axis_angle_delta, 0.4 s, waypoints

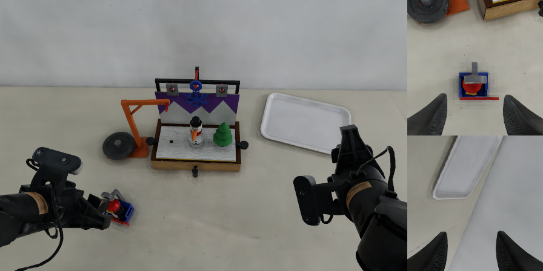R 325 -265 236, 78 -27 -57, 63 32 71, 43. L 261 205 161, 47 -15 -87, -30 -95 1, 51. Camera 91 -20 628, 58 2 -81, 4 -100 0

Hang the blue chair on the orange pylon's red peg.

right position: 0.0 0.0 0.0; gripper: 4.3
left position: 0.1 -0.2 -1.1; rotation: -0.04 -0.42 0.91 1.7; gripper: 5.1
